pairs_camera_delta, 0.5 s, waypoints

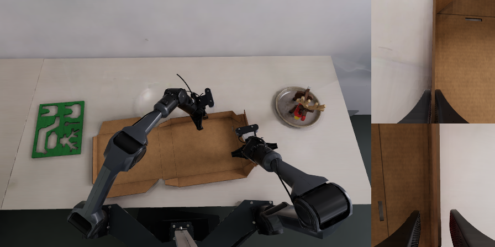R 271 106 929, 27 12 95, 94 -23 -24, 29. L 83 -30 1002, 53 30 79, 14 89 -43, 3. Camera 956, 0 -37 -93

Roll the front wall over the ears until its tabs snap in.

R: position x=-9 y=+8 z=-17 rotation rx=+0.6 ry=-8.9 rz=+2.7 grip=+48 | L: grip=-3
